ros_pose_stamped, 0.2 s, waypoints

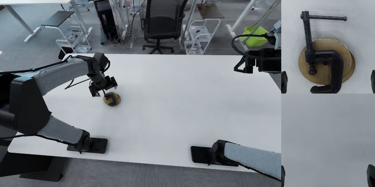R 275 -355 318, 48 1 -88, 0 -100 -1, 98. L 291 258 81, 9 -1 -100, 53 -85 5, 98. Camera -27 9 620, 50 8 -86, 8 -100 -4
right_pose: {position: {x: 0.2747, y: -0.3547, z: 0.3183}, orientation: {x: -0.968, y: 0.003, z: -0.249, w: 0.004}}
right_gripper: {position: 0.0982}
left_pose: {position: {x: 0.2906, y: 0.2583, z: 0.0807}, orientation: {x: 0.960, y: 0.275, z: 0.040, w: 0.015}}
left_gripper: {position: 0.0982}

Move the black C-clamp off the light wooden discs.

left_pose: {position: {x: 0.2900, y: 0.2594, z: 0.0743}, orientation: {x: 0.960, y: 0.280, z: 0.030, w: 0.008}}
